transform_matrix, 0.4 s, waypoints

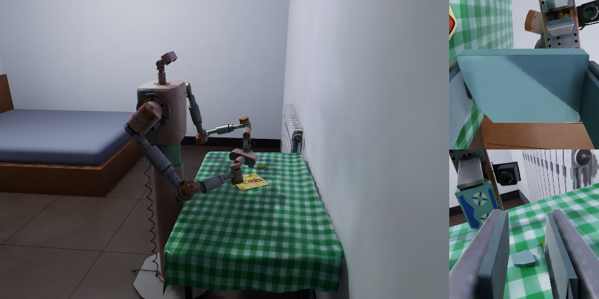R 469 65 179, 22 97 -8, 95 -23 -20, 17. L 445 176 161, 0 -99 -12, -1 -12 99, 47. Camera 513 -1776 863, -10 93 -34, 99 10 0
right matrix: 0.215 0.953 0.215 0.469 0.037 -0.228 0.973 0.065 0.976 -0.201 -0.085 0.179; gripper: 0.017
left matrix: 1.000 -0.005 -0.003 0.445 -0.004 -0.120 -0.993 0.176 0.005 0.993 -0.120 0.161; gripper: 0.047

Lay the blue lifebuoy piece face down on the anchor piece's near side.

right matrix: 0.312 0.905 0.290 0.474 0.173 -0.354 0.919 0.047 0.934 -0.237 -0.267 0.162; gripper: 0.000
left matrix: 1.000 -0.007 -0.001 0.438 -0.003 -0.315 -0.949 0.189 0.006 0.949 -0.315 0.143; gripper: 0.043
